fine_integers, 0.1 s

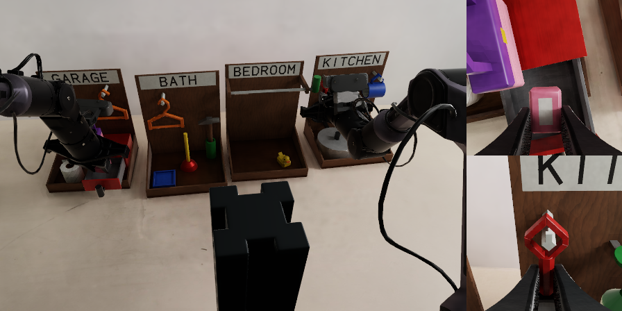R 579 -282 136, 98 7 -17, 7 -100 0, 10. L 434 236 79, 33 -6 -94, -17 -98 0, 23. Camera -132 -8 579, 76 -5 -65, -7 -100 0
57919,-28225,13615,-23641,-874,-19943,1042,43414,23643,7866,30567,-2689,5237,2299

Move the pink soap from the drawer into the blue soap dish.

57918,-28223,13615,-23631,-896,-19966,0,43601,23566,9291,30559,-2684,5409,1296
